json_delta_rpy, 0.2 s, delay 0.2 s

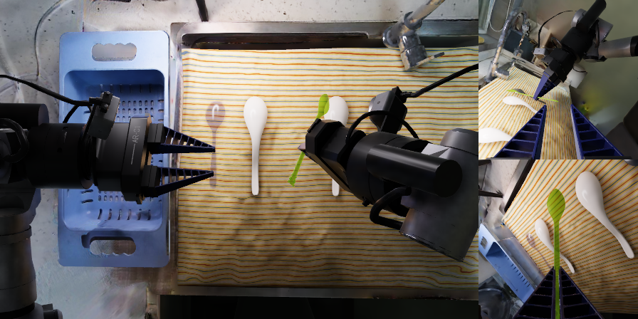R 340 -58 117, 26 42 -87, -58 -65 -49, 7. L 319 79 213, -1 -100 0, -86 0 50, 36. Camera 296 2 870, 4 5 -100, 0 -100 -5

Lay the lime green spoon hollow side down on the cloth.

{"right": {"position": {"x": -0.9, "y": 1.3, "z": -12.9}, "rotation": {"roll": -5.9, "pitch": -3.6, "yaw": 5.0}, "grip": 0.00}, "left": {"grip": 0.36}}
